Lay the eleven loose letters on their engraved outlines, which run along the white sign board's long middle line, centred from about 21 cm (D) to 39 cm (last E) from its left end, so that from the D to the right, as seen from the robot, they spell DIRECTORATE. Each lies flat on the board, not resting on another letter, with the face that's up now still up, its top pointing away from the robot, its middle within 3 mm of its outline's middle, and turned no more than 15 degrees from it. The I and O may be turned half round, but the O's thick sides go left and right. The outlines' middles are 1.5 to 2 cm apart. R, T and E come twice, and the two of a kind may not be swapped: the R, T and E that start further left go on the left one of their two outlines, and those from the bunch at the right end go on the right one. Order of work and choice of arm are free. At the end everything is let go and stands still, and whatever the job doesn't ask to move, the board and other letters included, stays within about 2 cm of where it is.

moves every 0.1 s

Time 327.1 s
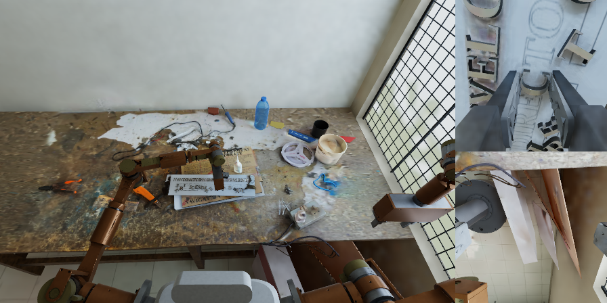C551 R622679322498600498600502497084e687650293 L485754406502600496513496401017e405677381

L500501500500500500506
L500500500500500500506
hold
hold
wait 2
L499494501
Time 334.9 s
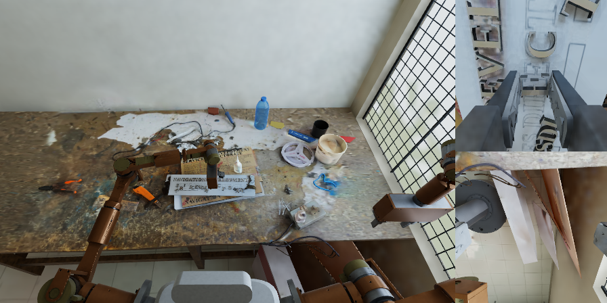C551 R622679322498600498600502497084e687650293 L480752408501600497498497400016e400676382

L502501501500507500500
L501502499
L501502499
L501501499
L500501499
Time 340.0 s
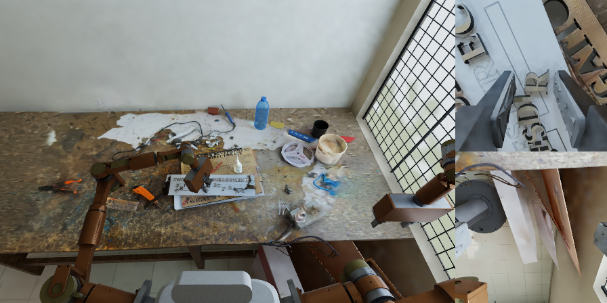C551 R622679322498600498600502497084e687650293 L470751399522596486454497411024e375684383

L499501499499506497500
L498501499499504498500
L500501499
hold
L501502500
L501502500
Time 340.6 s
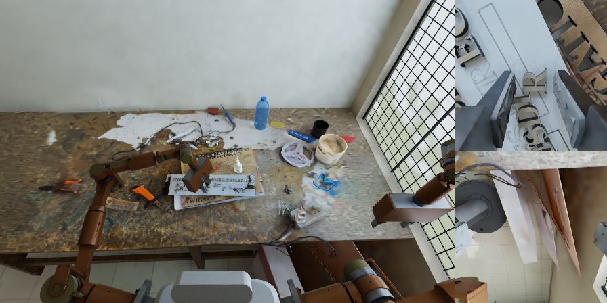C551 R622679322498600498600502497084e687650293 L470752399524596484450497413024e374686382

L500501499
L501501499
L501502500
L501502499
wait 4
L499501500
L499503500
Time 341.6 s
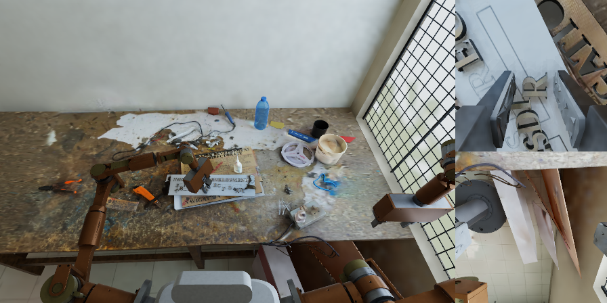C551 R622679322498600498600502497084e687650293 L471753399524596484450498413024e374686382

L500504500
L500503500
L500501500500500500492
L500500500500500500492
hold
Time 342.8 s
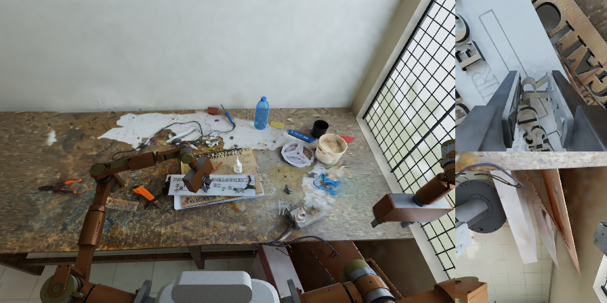C551 R622679322498600498600502497084e687650293 L471751399524596484451497413016e374685383

L504496508500492500500
L503498505500495500500
L503499505500496500500
L504499507500494500500
L504499505500495500500
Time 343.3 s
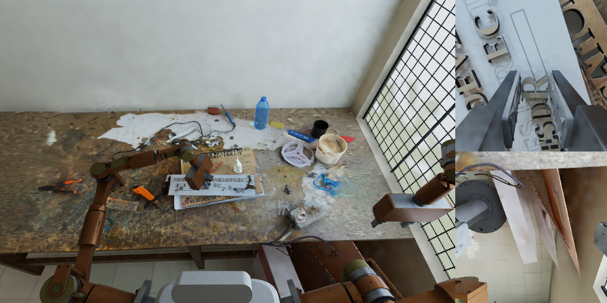C551 R622679322498600498600502497084e687650293 L472750403526596486461497408016e375684383

L503500505500495501500
L503501506500494501500
L503501505500494500500
L503500504500493500500
L502501504500493500500
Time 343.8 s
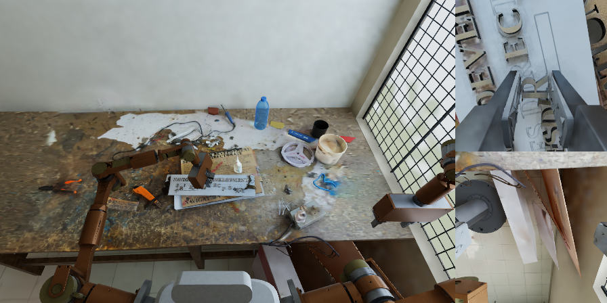C551 R622679322498600498600502497084e687650293 L474750405527596489473497404016e376684383

L501501502500496500500
L501501502500495500500
L502501503500493500500
L502500502500495501500
L501500502500495501500
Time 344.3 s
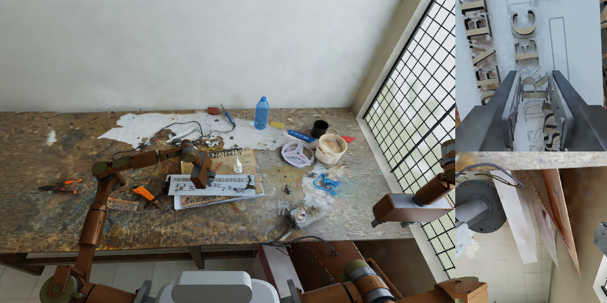C551 R622679322498600498600502497084e687650293 L475750407527596492483497402016e377683383

L501501502500494500500
L501501502500495500500
L501501502500494500500
L501501502500493500500
L501500501500495500500
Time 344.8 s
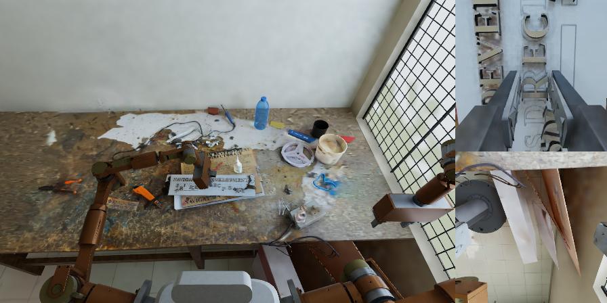C551 R622679322498600498600502497084e687650293 L476751407528596495494497400016e377683383

L501500500
L501501500
L501502500
L501502499
L501502499
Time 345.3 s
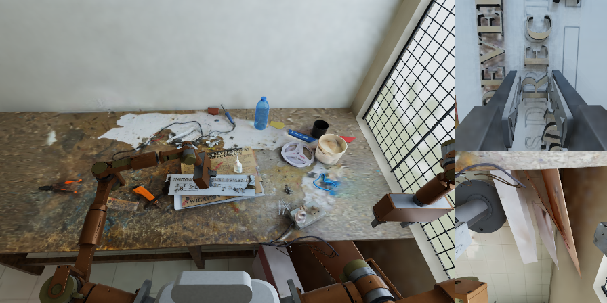C551 R622679322498600498600502497084e687650293 L476751408528596496495497400016e377683383

L501502499
L501502499
L501502499
hold
hold
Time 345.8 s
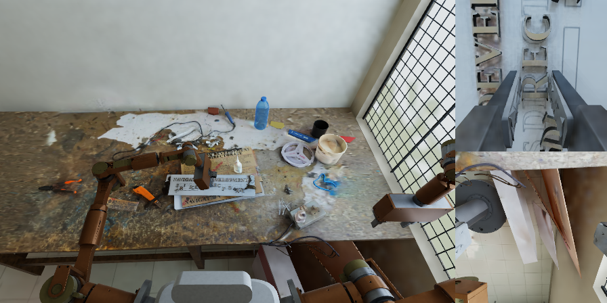C551 R622679322498600498600502497084e687650293 L476752407528596496495497400016e377683383

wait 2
L500501501
L500503501
L500504500
L500503499
L500502499500500500507
L500501500500500500507
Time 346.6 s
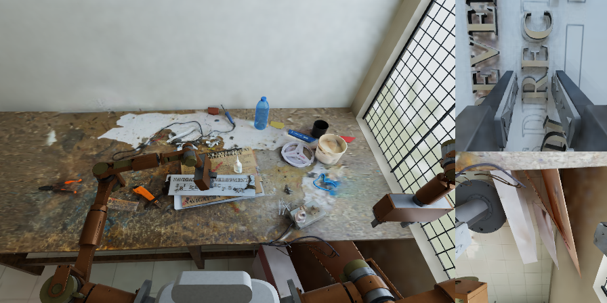C551 R622679322498600498600502497084e687650293 L476754407528596496496497400022e377684383

hold
hold
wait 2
L500494501
L498488502
L499491501
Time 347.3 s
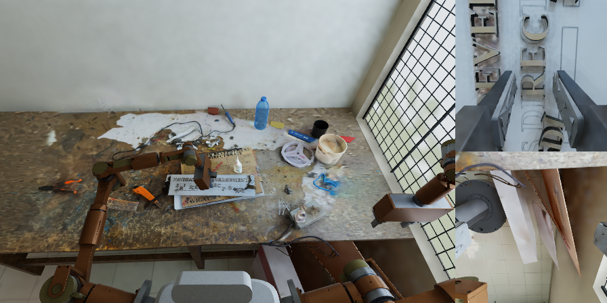C551 R622679322498600498600502497084e687650293 L476752407527596496495497400023e377683383

L497495498500503498500
L493497497499505496500
L494498498499504497500
L495500498500504498500
L494500497500504497500
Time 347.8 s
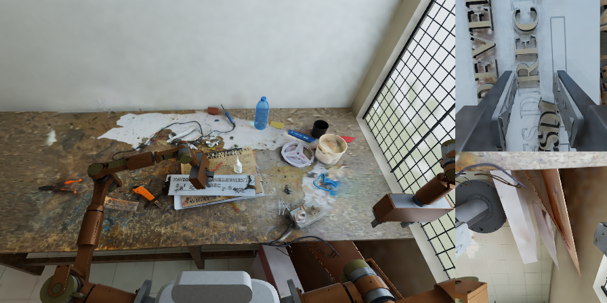C551 R622679322498600498600502497084e687650293 L474750406532595493488496401023e372684382

L494500497500503497500
L495500498500504497500
L495501498499505496500
L496501498499504497500
L497501498499505497500
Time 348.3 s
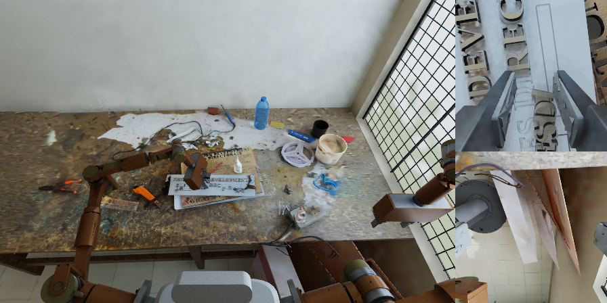C551 R622679322498600498600502497084e687650293 L471750405537592489479496402023e367687381

L497501498499506495500
L498501499500503497500
L497501499500503498500
L497500499499505496500
L498501498499503497500
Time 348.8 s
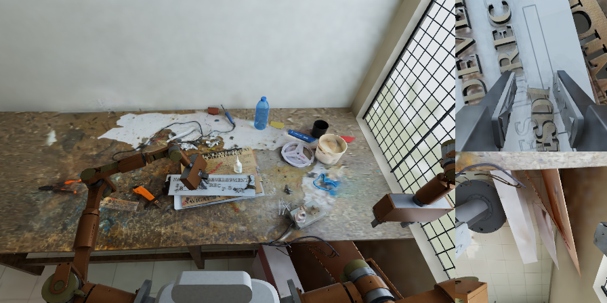C551 R622679322498600498600502497084e687650293 L470751404542589484471497404023e363691380

L498501499499503497500
L498501499499505497500
L499501499499504497500
L499501498499504496500
L498501498499505496500
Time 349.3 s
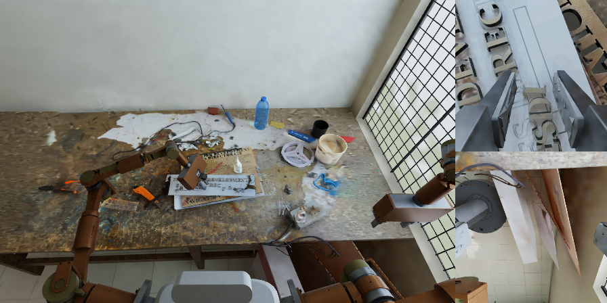C551 R622679322498600498600502497084e687650293 L469751403546586479463497407023e362694380

L498501499499504498500
L500501500
L502501500
L502502500
hold
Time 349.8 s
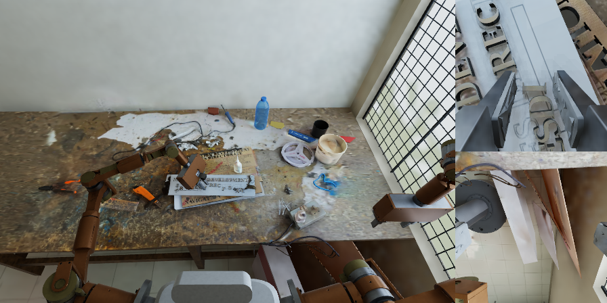C551 R622679322498600498600502497084e687650293 L469751403547586477461497408023e362695380

L501501499
L501501499
L501502500
L501502500
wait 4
L501501500
L501502499
L500503500
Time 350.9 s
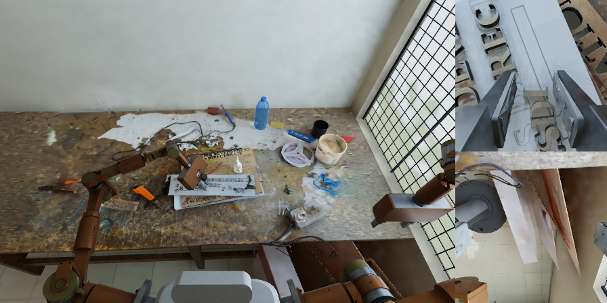C551 R622679322498600498600502497084e687650293 L470752403547585477461497408023e362696380

L499503501
L500502501500500500493
L500500500500500500493
hold
hold
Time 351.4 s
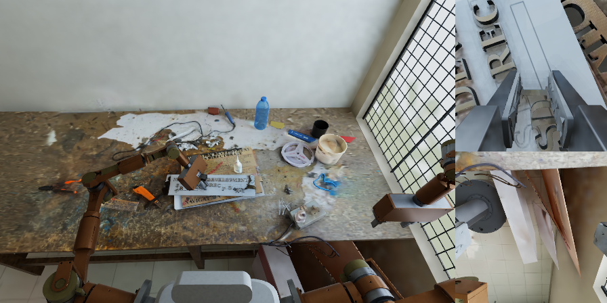C551 R622679322498600498600502497084e687650293 L470753403547585477461497408016e362696380

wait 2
L499494500
L499489500
L500491500
L501495502500497500500
L502498504500494500500
L502498504500495500500
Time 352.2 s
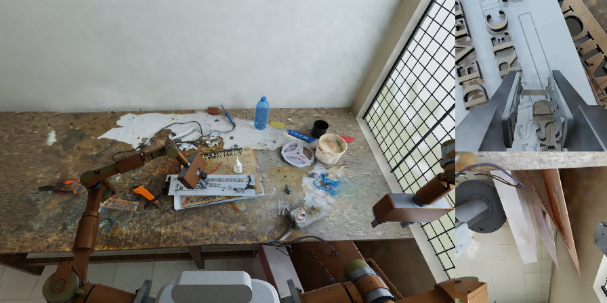C551 R622679322498600498600502497084e687650293 L470750404548585479465497406016e362694380

L502499503500495500500
L503500503500493500500
L502500503500492500500
L502501503500493500500
L501501502500496500500
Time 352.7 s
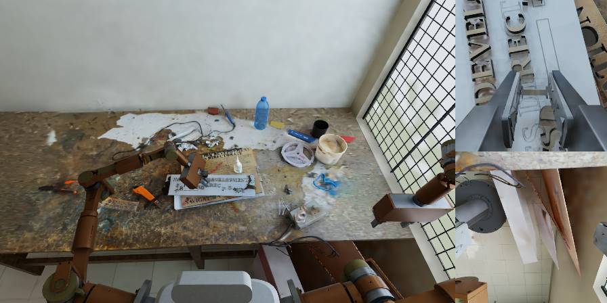C551 R622679322498600498600502497084e687650293 L472749406550585485477497403016e360694379

L501500502500496500500
L502500502500495500500
L501501502500496501500
L501501502500495501500
L502501502500494500500
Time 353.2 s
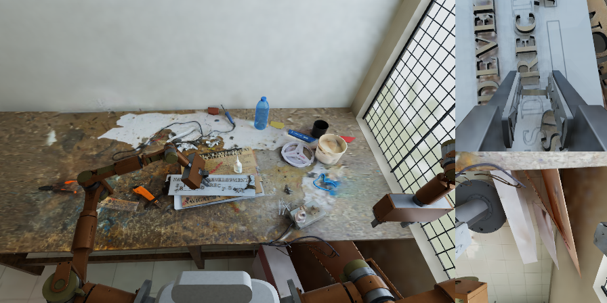C551 R622679322498600498600502497084e687650293 L473750407550586490486496401016e359693379

L501501502500496500500
L501501501500495500500
L501501502500493500500
L501501501500496500500
L501502500
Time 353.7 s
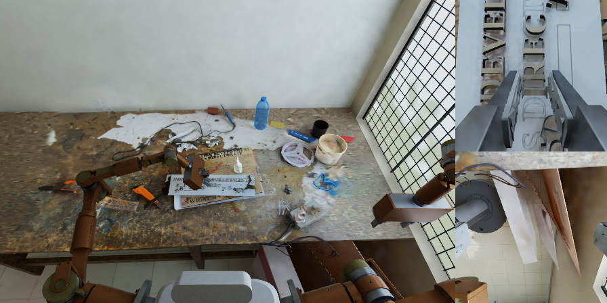C551 R622679322498600498600502497084e687650293 L473750407551586494495497400016e358693379

L501502500
hold
L501501500
L501502500
L501502500
L501502500
hold
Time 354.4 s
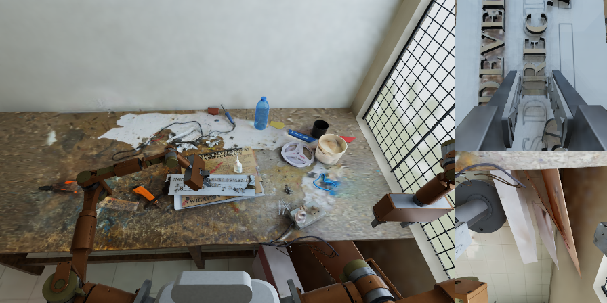C551 R622679322498600498600502497084e687650293 L474751407551586494495497400016e359693379

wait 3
L499501500
L498501500
L498502499
L500502499
L501503499
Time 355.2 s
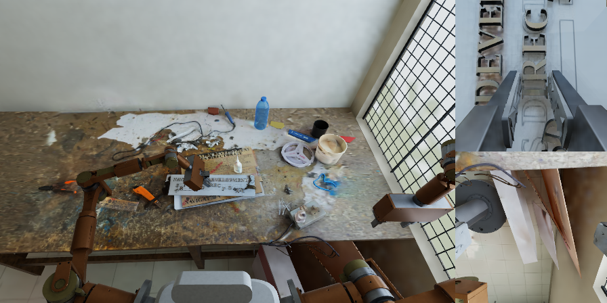C551 R622679322498600498600502497084e687650293 L473752407551586494495497400016e359694379

L502503499
L501502499500500500508
L500500500500500500508
hold
hold
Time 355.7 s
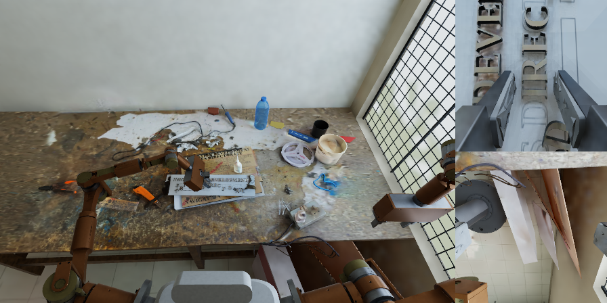C551 R622679322498600498600502497084e687650293 L473753407551586495495497400024e359694379

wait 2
L499494500
L498488501
L499491501
L496496499500501502500
L493498497500503504500
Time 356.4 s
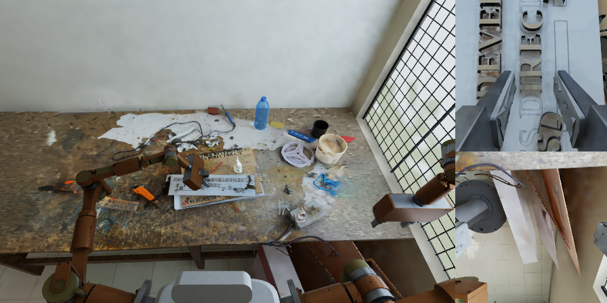C551 R622679322498600498600502497084e687650293 L472750407549587494494496400024e359692379

L494499498500503503500
L495500498500503502500
L494500497500503503500
L495500498500503503500
L496500498501504503500
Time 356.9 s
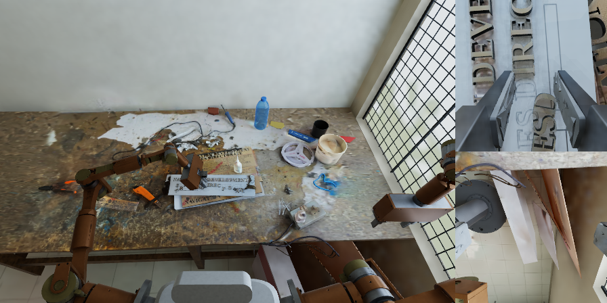C551 R622679322498600498600502497084e687650293 L469750406544589491488496401024e360690380

L495500498501504504500
L497500499500502503500
L498501499500503503500
L497501498501504504500
L498500499501503503500
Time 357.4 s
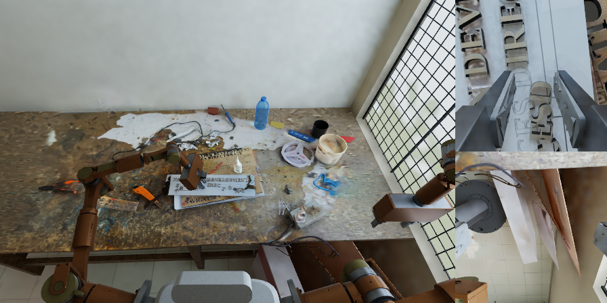C551 R622679322498600498600502497084e687650293 L467750405538592490482496402024e362688380

L498500499501503502500
L498501499501503503500
L498501499500503503500
L499501499500503503500
L498501499501503504500
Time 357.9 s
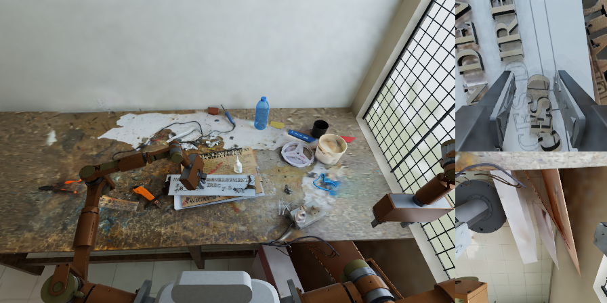C551 R622679322498600498600502497084e687650293 L466751404532594489477496403024e365686381

L499500499501503503500
L499500500501503503500
L498501500501504504500
L499500499501503502500
L501500499
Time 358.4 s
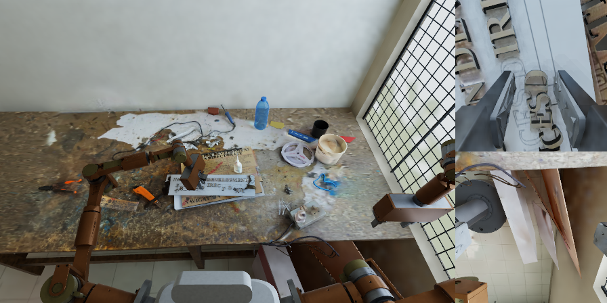C551 R622679322498600498600502497084e687650293 L465751404526596489472497404024e368685382

L501501500
L501502499
hold
L501501500
L501502500
L501502499
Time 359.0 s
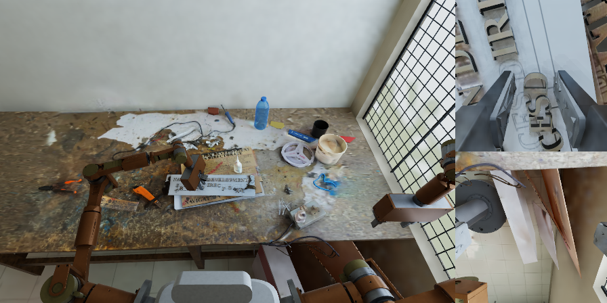C551 R622679322498600498600502497084e687650293 L465752404526596489472497404024e368685382

hold
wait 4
L500501499
L501502499
L501502500
L500502500
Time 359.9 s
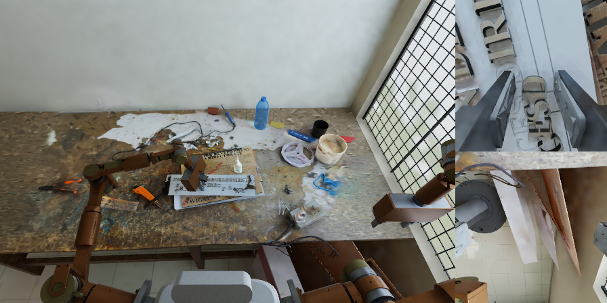C551 R622679322498600498600502497084e687650293 L466753404526596489472497404024e368685382

L500502500
L500503500
L500502500500500500491
L500500500500500500491
hold
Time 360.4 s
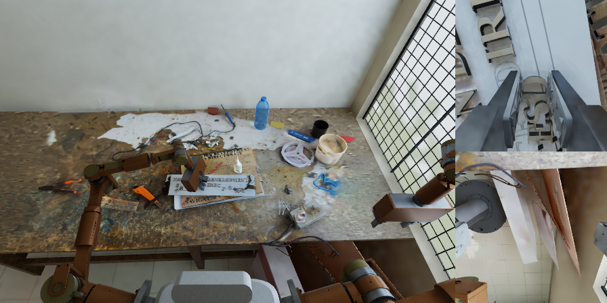C551 R622679322498600498600502497084e687650293 L466754404526596489472497404016e368686382

hold
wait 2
L499494501
L498489502
L498491501
L501495503500498500500
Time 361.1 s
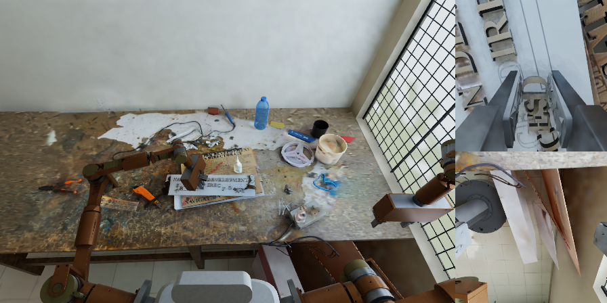C551 R622679322498600498600502497084e687650293 L465751404526596489472497404016e368684382

L503497505500496500500
L502499503500497500500
L502500503500497500500
L503500504500495500500
L502500503500495501500
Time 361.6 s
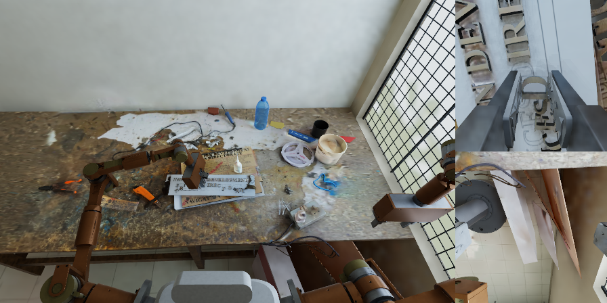C551 R622679322498600498600502497084e687650293 L467750406527596491480496402016e369684382

L502500503500495501500
L502501503500495500500
L502501503500496500500
L501501502
L501501501500497500500
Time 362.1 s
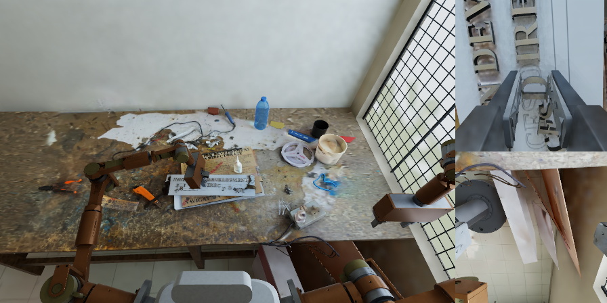C551 R622679322498600498600502497084e687650293 L467751407527596493487496401016e370683382

L502501501500495500500
L501501501500497500500
L501500502500497500500
L501500502500495500500
L501501501
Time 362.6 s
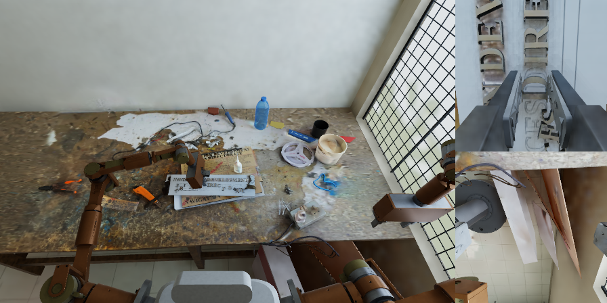C551 R622679322498600498600502497084e687650293 L468751408527596495495496400016e370683382

L501502499
L501502499
L501501499
L501501499
L501502499
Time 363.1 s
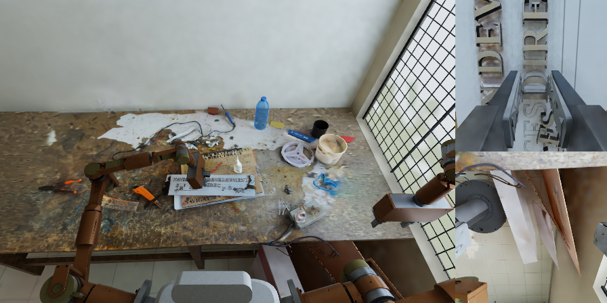C551 R622679322498600498600502497084e687650293 L469752408527596495495497400016e370683382

L501502499
L501502499
L501501500
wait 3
L500500501
L500501502
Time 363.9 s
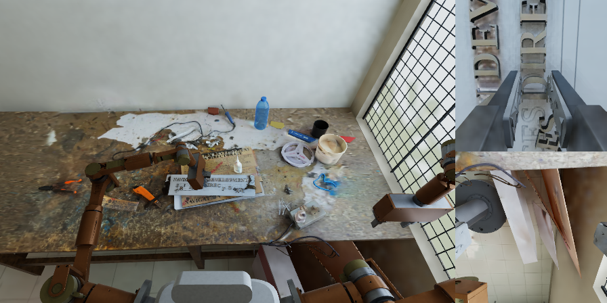C551 R622679322498600498600502497084e687650293 L469752407527596495495496400016e370684382

L500502501
L500503499
L500503498
L500503500
L500501500500500500508
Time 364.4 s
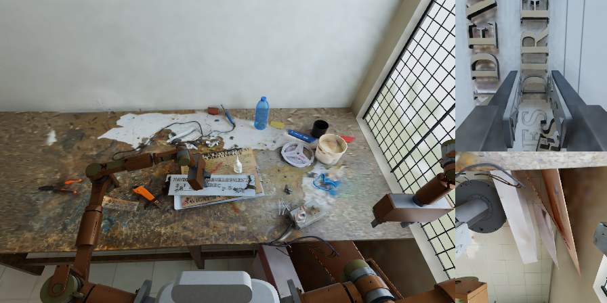C551 R622679322498600498600502497084e687650293 L469754407527596495495496400018e371684382

L500500500500500500508
hold
hold
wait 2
L499494501
L498488502
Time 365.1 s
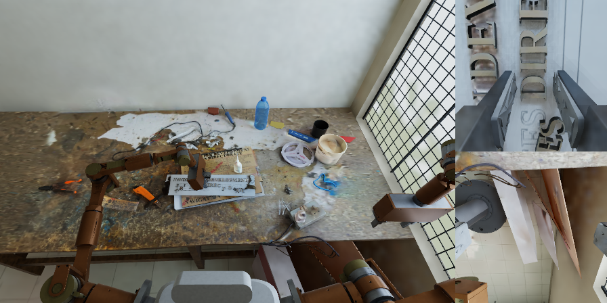C551 R622679322498600498600502497084e687650293 L469753407527596495495496400023e371684382

L499491501
L505495500
L510497500
L513498500
L513498499
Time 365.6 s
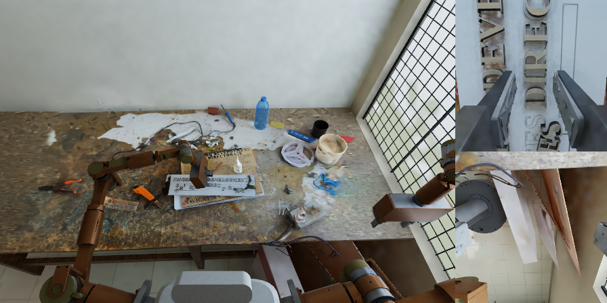C551 R622679322498600498600502497084e687650293 L473750408527596495495496400023e374682383

L513499499500499500500
L513500500
L508500500
L506500499
L508501499
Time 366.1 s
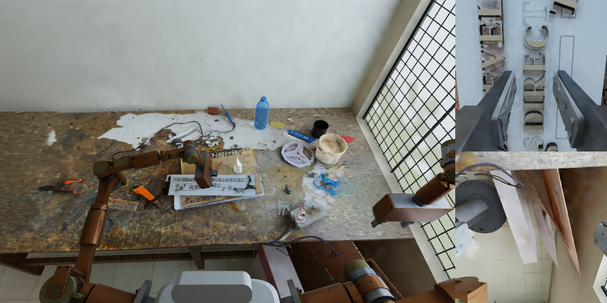C551 R622679322498600498600502497084e687650293 L478750407527596495496496400023e379682383

L507500500
L507500500500499500500
L507501500
L506501500
L505501500
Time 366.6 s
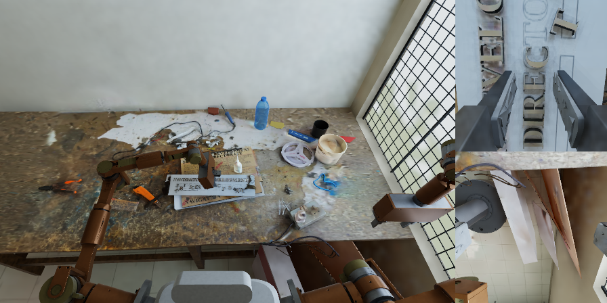C551 R622679322498600498600502497084e687650293 L481750407527596495497496400023e382682383

L506500499
L505500499500499500500
L504501500
L504501500
L502500500
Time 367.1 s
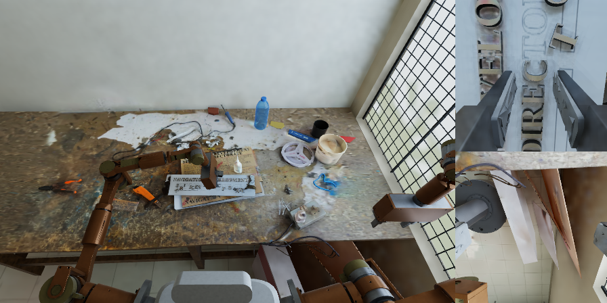C551 R622679322498600498600502497084e687650293 L484751407527596496497496400023e384682383

L502501500
L503501500500499500500
L503501500
L503501500
L502501500
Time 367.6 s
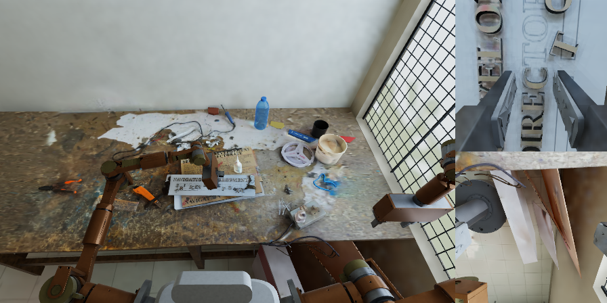C551 R622679322498600498600502497084e687650293 L485751407527596496498496400023e386682383

L502500499
L502500500500499500500
L502501500
hold
L501501500
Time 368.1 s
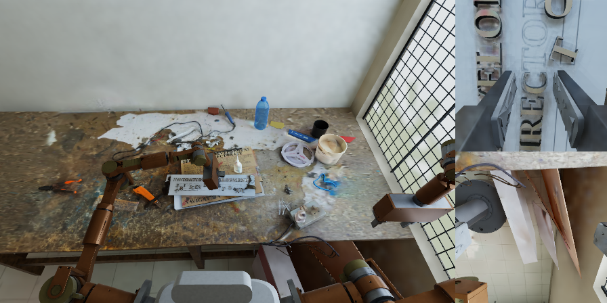C551 R622679322498600498600502497084e687650293 L486751406527596496499496400023e386682383

L502501499
L501502499
hold
L501501500
L501501499
L501502499
hold
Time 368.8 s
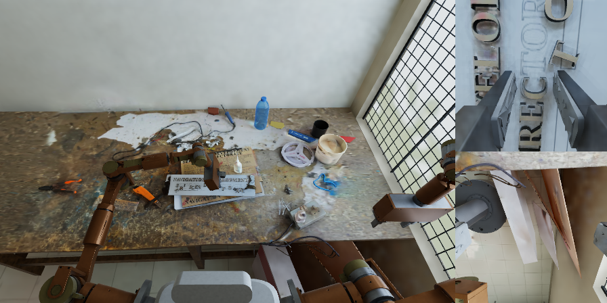C551 R622679322498600498600502497084e687650293 L487752406527596496499496400023e387683383

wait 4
L500501500
L500503500
L501503500
L501503499
L500502499500500500493
